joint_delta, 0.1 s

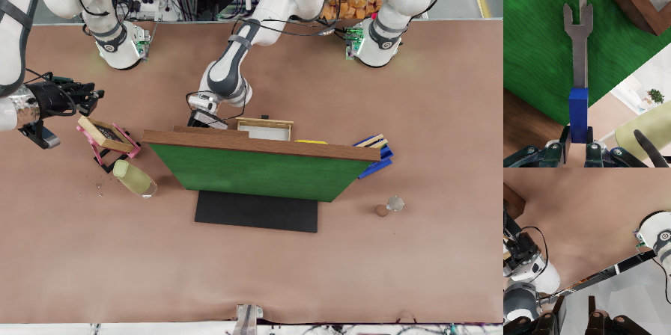R joints -119 -28 106 -90 40 53 29, 426 -383 395, -64 35 -68, -57 -81 13, 26. L joints -103 94 73 -75 14 174 -152, 513 -210 107, 91 -34 -25, -7 -72 69, 17. Camera 870 30 1042, -34 -1 -94, 0 100 -2

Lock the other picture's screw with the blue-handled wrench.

L511466476507526489501483
